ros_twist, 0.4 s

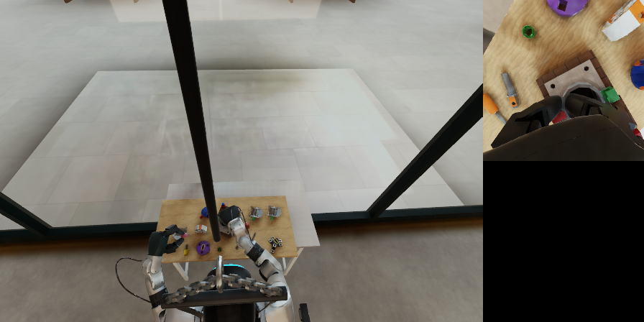R 352 8 130, -4 11 -99, 79 61 4, 3, tips -24 75 121, -23 85 119, -58 39 53. L 278 191 209, 40 -77 -49, 71 -7 70, 13, tips 12 72 123, 11 87 122, 46 35 50. Camera -75 -17 1056, 66 -4 -75, -5 -100 1

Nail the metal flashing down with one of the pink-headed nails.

right_twist: {linear: {x: 0.000, y: 0.000, z: 0.000}, angular: {x: 0.00, y: 0.00, z: 0.00}}
right_gripper: {position: 0.000}
right_thumb: {thumb_x: 0.000, thumb_y: 0.000, thumb_z: 0.000}
right_index: {index_x: 0.000, index_y: 0.000, index_z: 0.000}
right_middle: {middle_x: 0.000, middle_y: 0.000, middle_z: 0.000}
left_twist: {linear: {x: 0.090, y: -0.100, z: -0.034}, angular: {x: -0.59, y: 0.26, z: 0.15}}
left_gripper: {position: 0.000}
left_thumb: {thumb_x: 0.000, thumb_y: 0.000, thumb_z: 0.000}
left_index: {index_x: 0.000, index_y: 0.000, index_z: 0.000}
left_middle: {middle_x: 0.000, middle_y: 0.000, middle_z: 0.000}
